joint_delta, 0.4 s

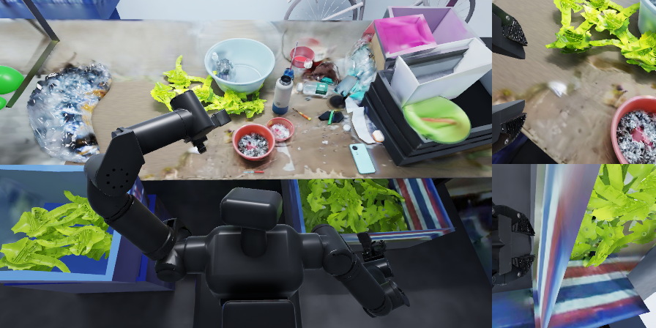R joints 38 -39 -8 -71 -13 7 -17, 147 -702 -321, 50 -59 -63, 0 -73 68, 0. L joints 17 154 43 -110 121 67 5, 460 213 217, 45 19 -87, -73 -48 -48, 59. Camera -143 39 1073, 49 -3 -87, -3 -100 2

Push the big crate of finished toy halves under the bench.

R505504501479499515494501 L500500500500500500500499
